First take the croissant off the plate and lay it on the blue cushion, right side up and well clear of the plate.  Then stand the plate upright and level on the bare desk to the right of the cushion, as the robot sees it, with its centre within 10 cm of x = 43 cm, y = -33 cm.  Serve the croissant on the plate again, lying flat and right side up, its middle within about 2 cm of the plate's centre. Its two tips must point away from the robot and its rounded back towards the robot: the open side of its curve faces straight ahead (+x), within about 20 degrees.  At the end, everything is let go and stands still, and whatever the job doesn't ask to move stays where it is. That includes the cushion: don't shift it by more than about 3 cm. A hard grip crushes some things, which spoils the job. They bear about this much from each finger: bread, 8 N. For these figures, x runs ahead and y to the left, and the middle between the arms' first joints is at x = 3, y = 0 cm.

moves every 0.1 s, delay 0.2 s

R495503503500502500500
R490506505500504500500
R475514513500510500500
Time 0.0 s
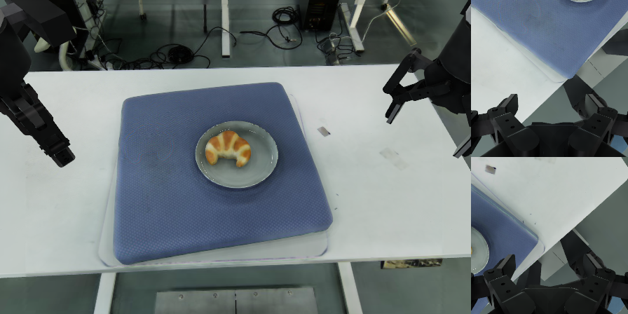C556 R563584316500600497576498435085 L437583312501600499573499432085

R462522520500515500500
R446532529500521500500
R434539535501525500500
R426544539501529499500
R421547541501530499500
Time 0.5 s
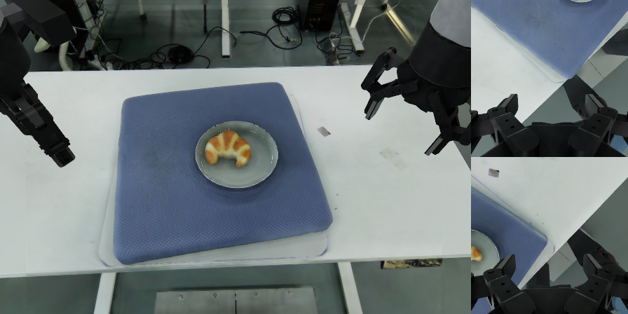C556 R553589322500600497566498425085 L437583312501600499573499432085

R418548541500531499500
R417549541500532500500
R409554546500535500500
R401559550501538500500
R395562553501541500500
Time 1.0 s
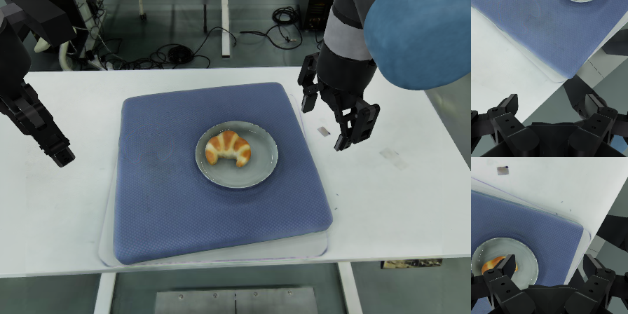C556 R529602335500600499538499408085 L437583312501600499573499432085

R392563555501542500500
R405555547501536500500
R420547539500531500500
R450530523500519500500
R475516510500509500500
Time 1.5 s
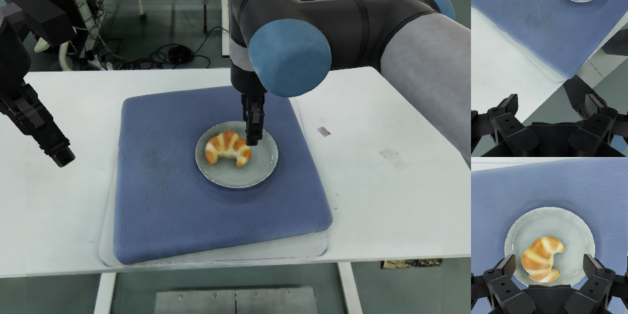C556 R500619351500600500499500400085 L437583312501600499573499432085

R490507503500503500500
R498502500
hold
hold
hold
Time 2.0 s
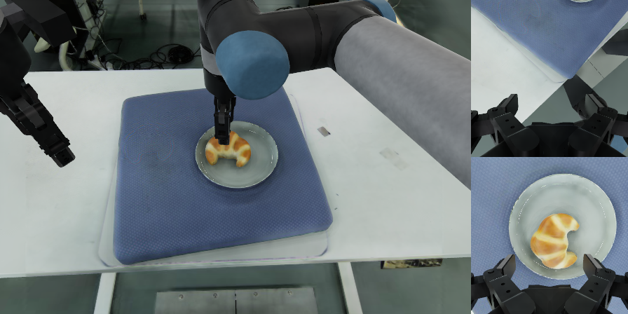C556 R494623354500600501491500400085 L437583312501600499573499432085

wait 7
R501508499
R502514500499501500500
R502527501
R502538502500502500500
R502541502
R501541502
R501534501
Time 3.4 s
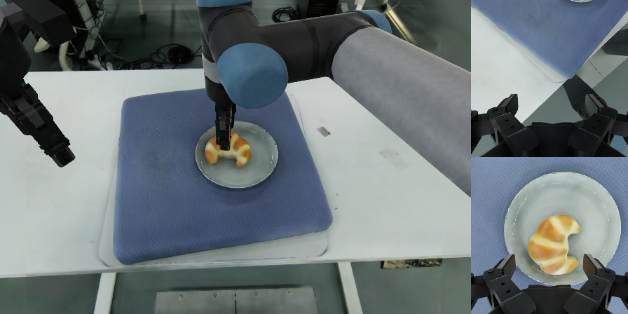C556 R494630353500600500490500400085 L437583312501600499573499432085

R501529501
R501520501
R501513501
R501507501500501500470
R501503501500501500470
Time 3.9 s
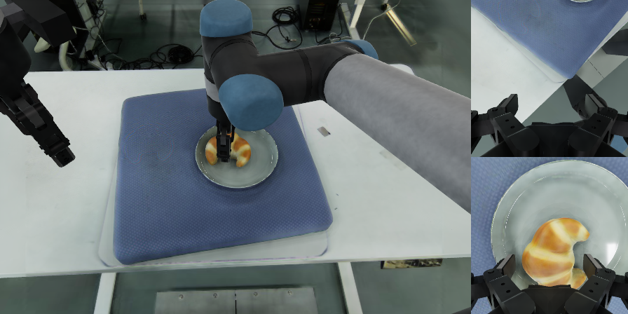C556 R494638353500600500490500401085 L437583312501600499573499432085

R500501502500501500470
hold
R500493501500500500482
R500487501
R500464501
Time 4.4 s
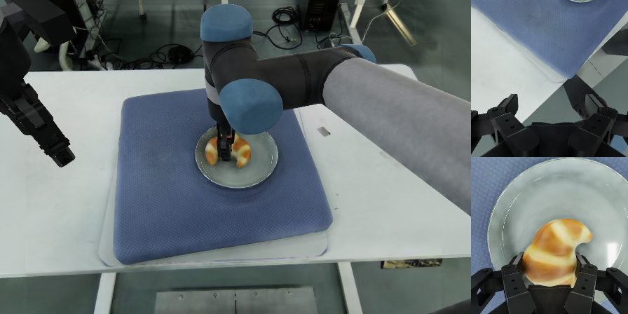C556 R494639353500600500489500401055 L437583312501600499573499432085

R500443502
R500450502
R500464502
R500479501
R500488501
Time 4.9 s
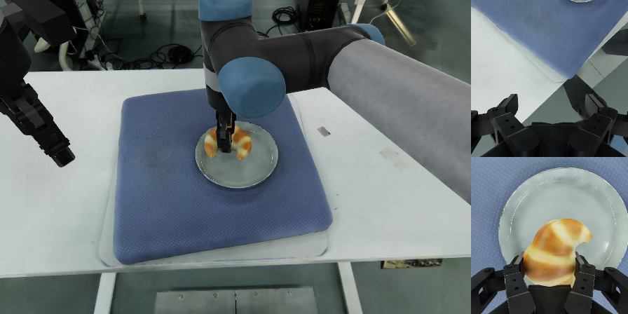C556 R494630353500600499489499401055 L437583312501600499573499432085

R500492501
R500494501
R500494501
R500494501
R500494501
R500494501
R500495501
R500496501
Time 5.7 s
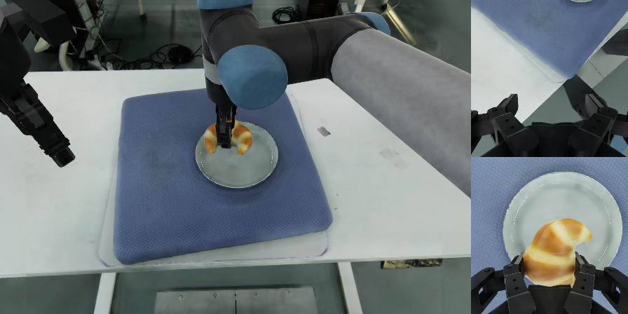C556 R494628353500600499489499401055 L437583312501600499573499432085

R500498501
hold
hold
hold
hold
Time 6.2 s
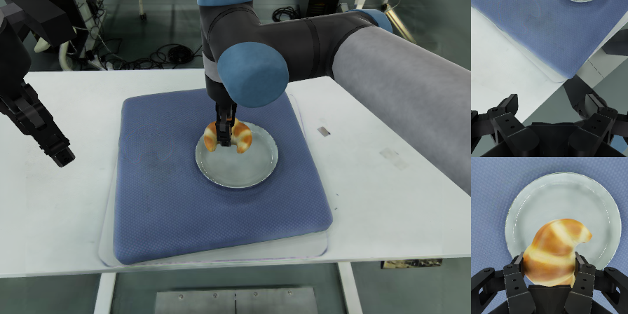C556 R494627354500600500490500401055 L437583312501600499573499432085

R496500503500495500500
R493500505500490500500
R481500512500475500500
R471501518500462500500
R459502525499448500500
R451503530499438500500
R445503533499431500500
R442503535499427500500
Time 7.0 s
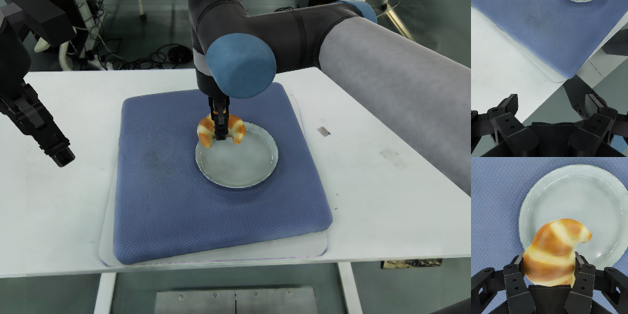C556 R487626359500600500524500403055 L437583312501600499573499432085

R440503535500425500500
R440504536500424500500
R439504536500424500500
R440505535500425500500
R445525532499431499500
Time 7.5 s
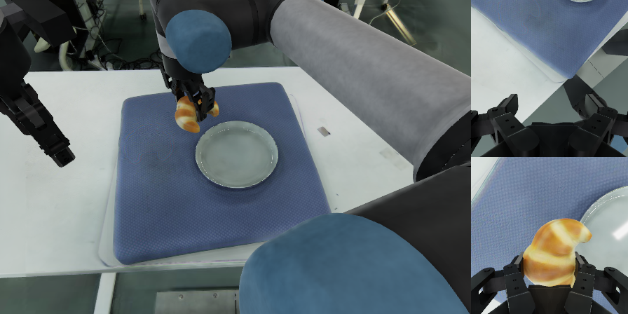C556 R470626370500600500584501446055 L437583312501600499573499432085

R450545528499438499500
R466552518499459499500
R480552509499477500500
R490537503500490500500
R496522500500497500500
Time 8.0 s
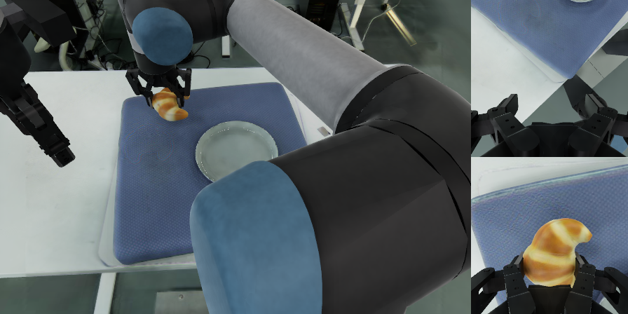C556 R457633378500600500600500502055 L437583312501600499573499432085

R498512498
R498507498
R498506498
R498505498
R499505498
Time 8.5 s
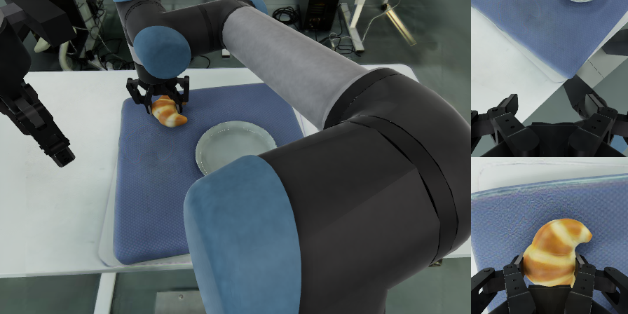C556 R456639379500600500600500508055 L437583312501600499573499432085

R499505498
R499505498
R499505498
R499505498
R499505498
R499505498
R499503499
R499502499
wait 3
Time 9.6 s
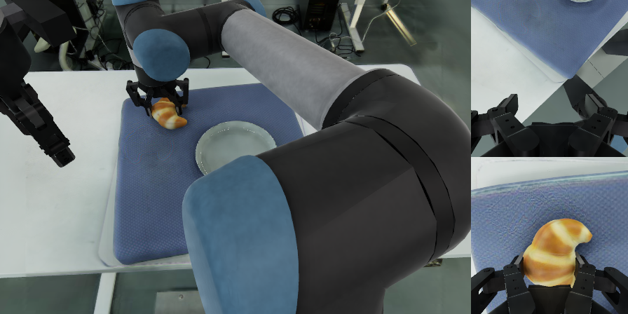C556 R455640378500600500600500508055 L437583312501600499573499432085

hold
R500499500500500500525
R500499500500500500525
R500492501500500500525
R500484501500500500525
R502465500500500500514
R503447500
